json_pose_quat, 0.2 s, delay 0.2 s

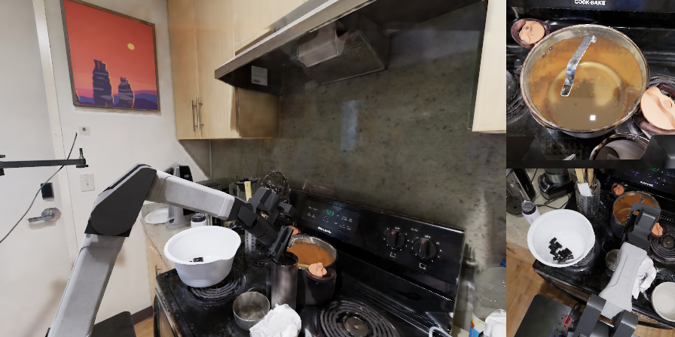R 503 -99 161, 73 -6 -68, -9 -100 0, 36. Camera 29 -444 530, 72 68 -14, 68 -73 -1
{"arm": {"position": [0.503, -0.099, 0.161], "rotation": [0.017, 0.916, -0.040, 0.400], "gripper": 0.036}}

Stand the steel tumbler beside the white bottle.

{"arm": {"position": [0.503, -0.101, 0.162], "rotation": [0.021, 0.915, -0.046, 0.400]}}
